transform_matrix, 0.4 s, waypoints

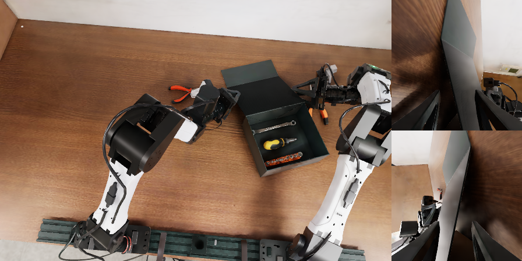R 500 -268 53, 21 90 -38, -11 -36 -93, 37. L 465 -62 39, 68 -61 -41, 30 -28 91, 43. Camera 8 32 803, 39 3 -92, 10 -100 1
right matrix: 0.972 -0.111 0.208 0.500 -0.235 -0.363 0.902 -0.268 -0.024 -0.925 -0.379 0.053; gripper: 0.037
left matrix: 0.675 0.295 0.676 0.465 0.738 -0.280 -0.614 -0.062 0.008 0.913 -0.407 0.039; gripper: 0.043

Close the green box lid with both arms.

right matrix: 0.978 -0.070 0.199 0.503 -0.211 -0.350 0.913 -0.251 0.006 -0.934 -0.357 0.066; gripper: 0.028
left matrix: 0.708 0.240 0.664 0.457 0.705 -0.275 -0.653 -0.080 0.026 0.931 -0.364 0.054; gripper: 0.030
